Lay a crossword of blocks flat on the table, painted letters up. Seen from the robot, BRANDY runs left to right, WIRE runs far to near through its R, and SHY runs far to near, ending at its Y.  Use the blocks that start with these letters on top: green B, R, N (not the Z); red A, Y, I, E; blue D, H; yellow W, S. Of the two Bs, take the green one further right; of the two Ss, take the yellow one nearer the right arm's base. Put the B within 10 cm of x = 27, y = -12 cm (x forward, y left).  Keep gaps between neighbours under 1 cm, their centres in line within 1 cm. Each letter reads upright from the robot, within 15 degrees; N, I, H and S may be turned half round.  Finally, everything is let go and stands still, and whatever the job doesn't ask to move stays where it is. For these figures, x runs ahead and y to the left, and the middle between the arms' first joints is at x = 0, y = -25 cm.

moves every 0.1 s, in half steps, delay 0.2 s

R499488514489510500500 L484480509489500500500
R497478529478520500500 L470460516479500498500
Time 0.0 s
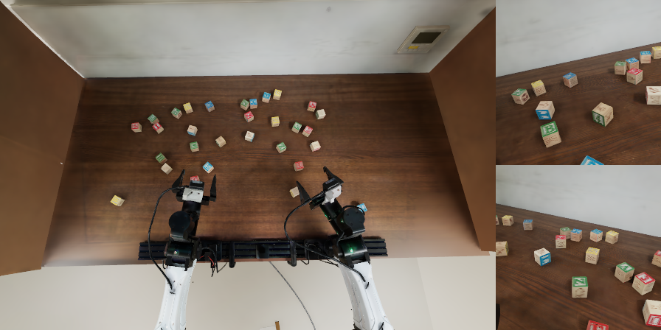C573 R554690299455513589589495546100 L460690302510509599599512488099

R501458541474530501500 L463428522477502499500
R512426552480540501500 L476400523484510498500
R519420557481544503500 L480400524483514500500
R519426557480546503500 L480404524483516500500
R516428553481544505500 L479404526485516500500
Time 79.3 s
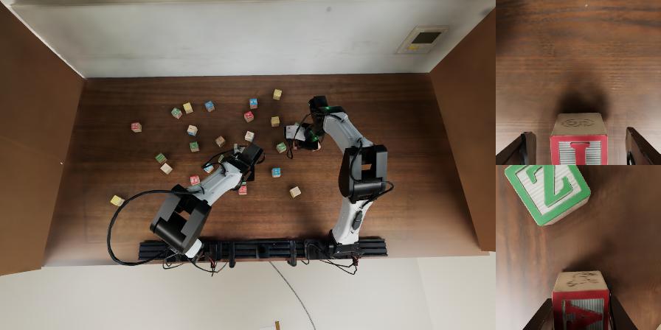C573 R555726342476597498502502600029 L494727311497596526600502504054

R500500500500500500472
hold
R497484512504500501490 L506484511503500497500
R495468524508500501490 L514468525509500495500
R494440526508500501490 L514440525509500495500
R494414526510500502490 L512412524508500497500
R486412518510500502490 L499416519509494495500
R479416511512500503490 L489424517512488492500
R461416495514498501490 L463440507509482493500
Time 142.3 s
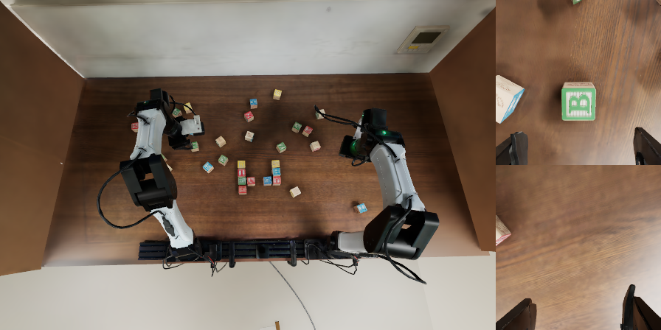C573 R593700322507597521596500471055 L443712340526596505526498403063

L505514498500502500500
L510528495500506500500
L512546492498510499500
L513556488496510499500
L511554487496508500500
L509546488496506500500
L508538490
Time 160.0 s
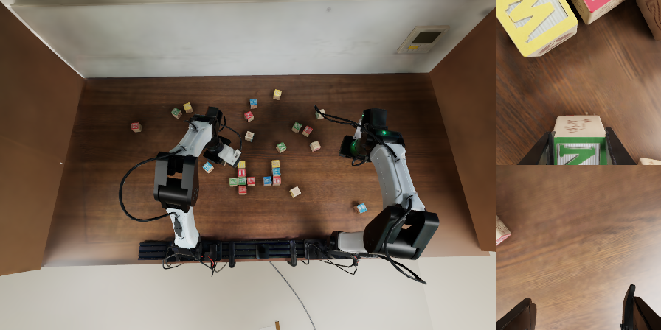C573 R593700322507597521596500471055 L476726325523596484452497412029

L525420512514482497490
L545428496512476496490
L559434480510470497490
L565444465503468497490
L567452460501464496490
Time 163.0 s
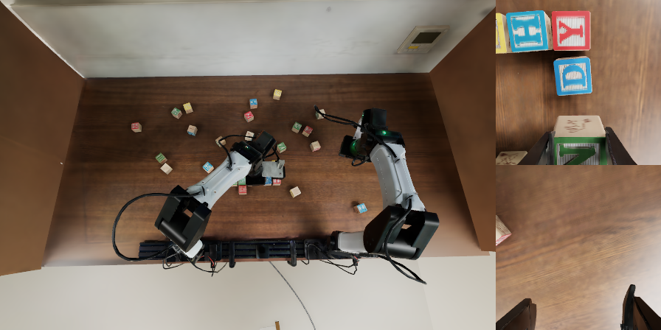C573 R593700322507597521596500471055 L512712303525597498504497400029

L502494505
L502494505
L502494505
L502494505
L502494505
L502494505
L501496503
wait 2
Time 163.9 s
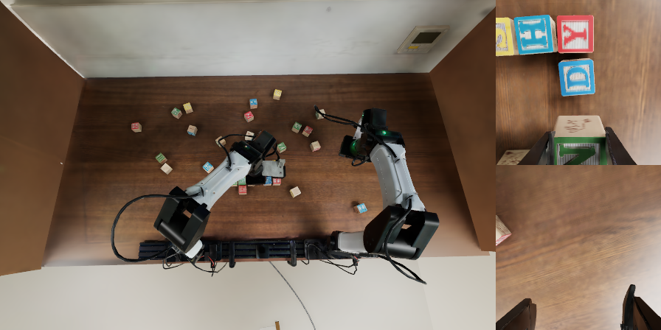C573 R593700322507597521596500471055 L512711303525597500504499400029

hold
L501522498500498500490
L503540497
L498544493
L490544481491498505490
L490536481491498505490
L491532484493498506490
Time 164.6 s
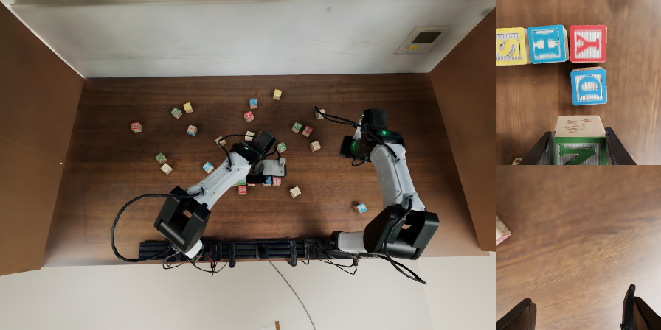C573 R593700322507597521596500471055 L513713305528596503505502400029

L491530484491498505490
L491530484491498505490
L491530484493498506490
L495526485494500504490
L497518490494500504490
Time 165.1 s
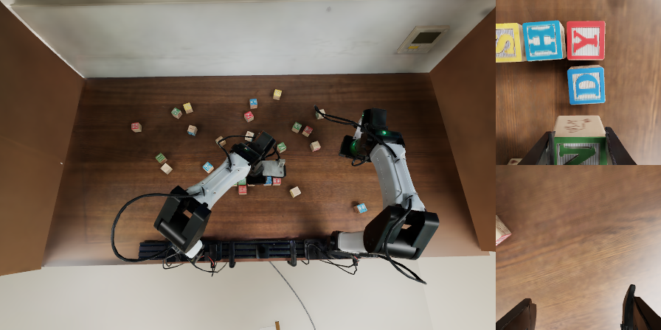C573 R593700322507597521596500471055 L513714304527596503505501400029

L498512495
L499510497
L501518498
L500528500
L499530497
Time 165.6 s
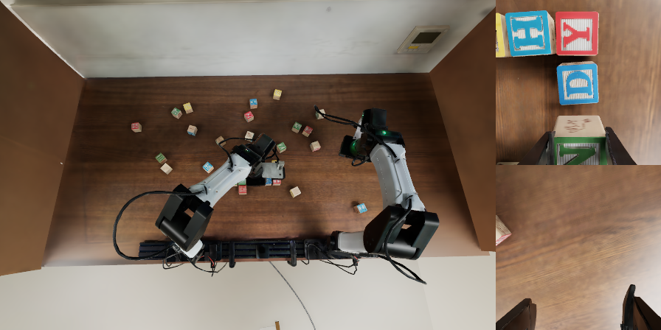C573 R593700322507597521596500471055 L512717303526597501506499400029

L497528497
L498522499
L500520500
L498520499
L500520500
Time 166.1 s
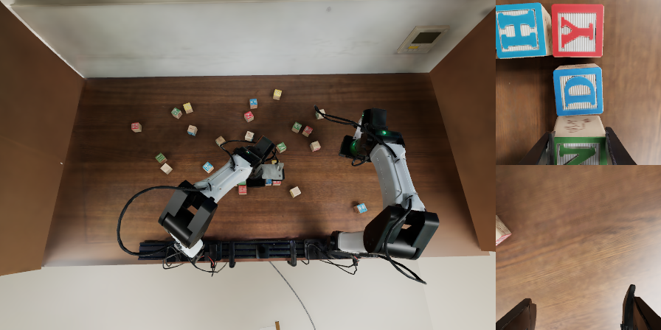C573 R593700322507597521596500471055 L512722303526597500506499400029

L500520500
L500516500
L498510499
L498504499
hold
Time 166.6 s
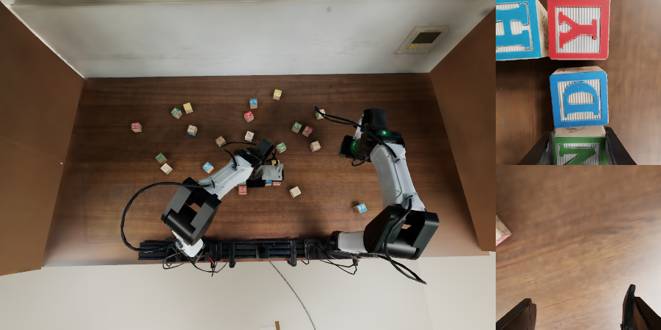C573 R593700322507597521596500471055 L513725303526597500506499400029

hold
L500502500500500500527
L500502500500500500527
L500502500500500500522
hold
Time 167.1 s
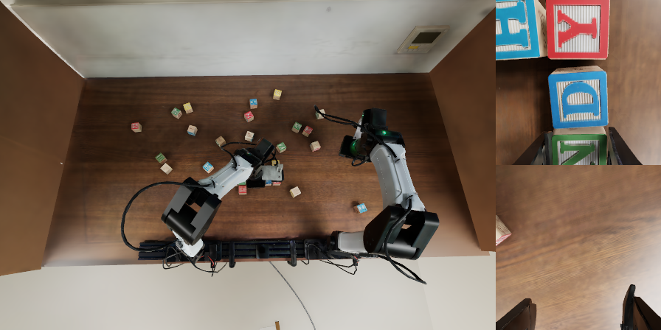C573 R593700322507597521596500471055 L513726303526597500506499400044

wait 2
L509484510503500497500
L520468521507500492500
L520440521507500492500
L518412520507500494500
L512410520507500492500
L507414520511500489500
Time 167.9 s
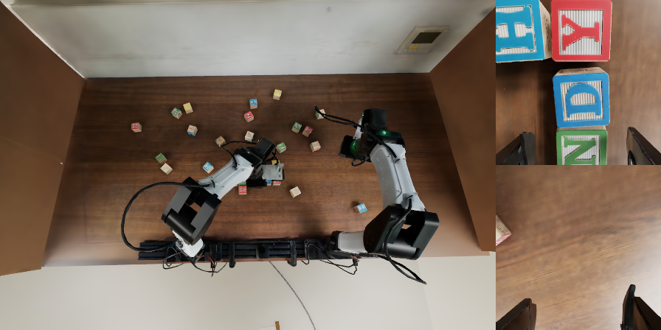C573 R593700322507597521596500471055 L513723304525597499506497400055

L495408517510500487500
L487396516508500486500
L484384519510502485500
L483378521511502483500
L481380516511504483500
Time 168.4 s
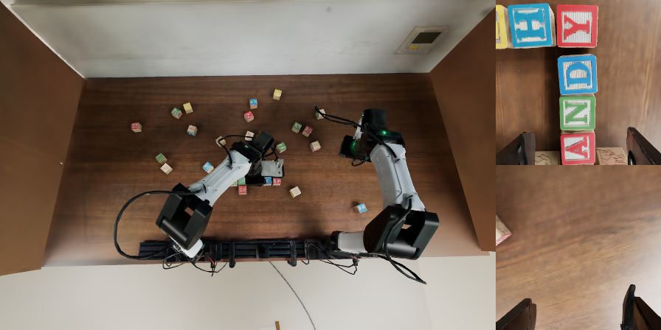C573 R593700322507597521596500471055 L510713304524597498507496400055

L479382515509504482500
L478384513508504484500
L480382514511506483500
L479382511511506483500
L477382508511506483500
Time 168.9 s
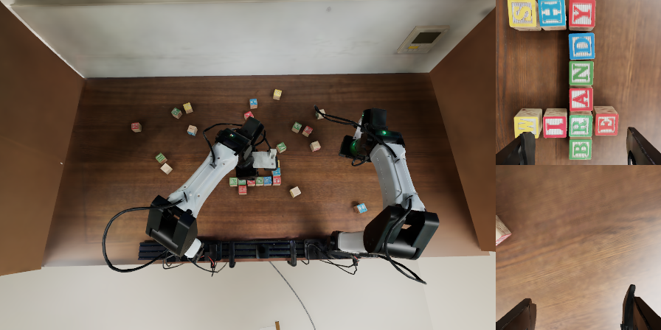C573 R593700322507597521596500471055 L503695305527596497508495400055

L486410508512504485500
L498436506512504485500
L503456499509504488500
L503462499508504490500
L502462501508504490500
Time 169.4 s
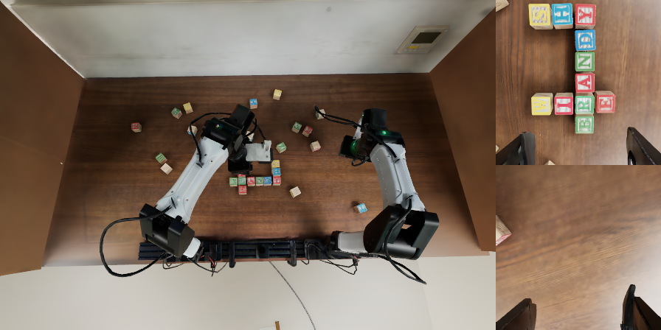C573 R593700322507597521596500471055 L500685307530595498507496400055

L500462500508502490500
L500466500507502492500
L501476498504502495500
L503490499
hold
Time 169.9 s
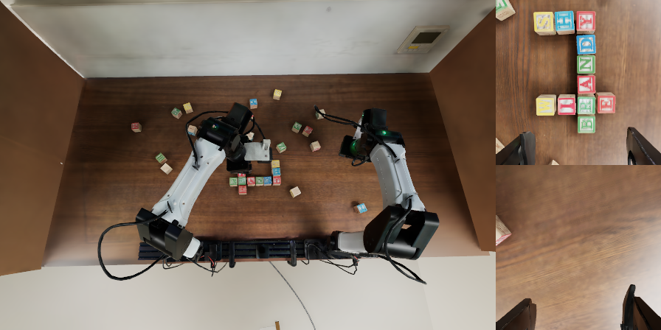C573 R593700322507597521596500471055 L500681307534594501506499400055

hold
hold
hold
hold
hold
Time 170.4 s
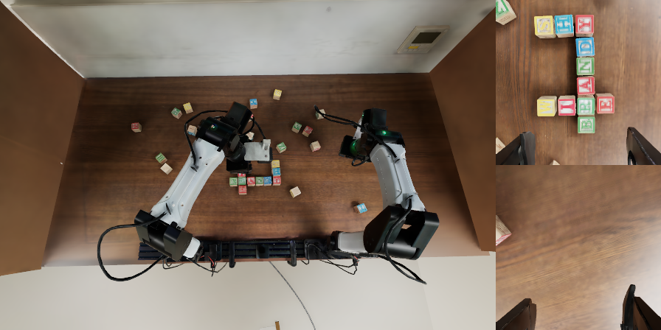C573 R593700322507597521596500471055 L500680306534594500505499400055

hold
hold
hold
hold
hold
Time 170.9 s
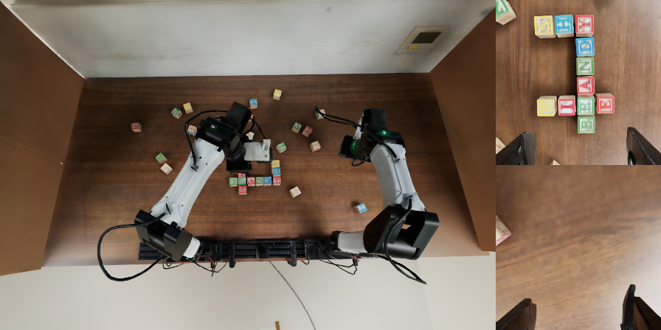C573 R593700322507597521596500471055 L500680306534594500505499400055

hold
hold
hold
hold
hold
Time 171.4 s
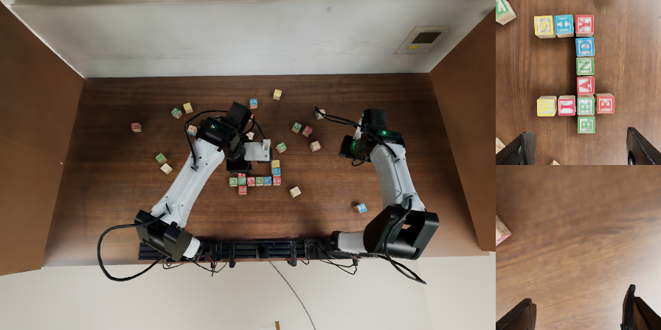C573 R593700322507597521596500471055 L500680306534594500505499400055

done
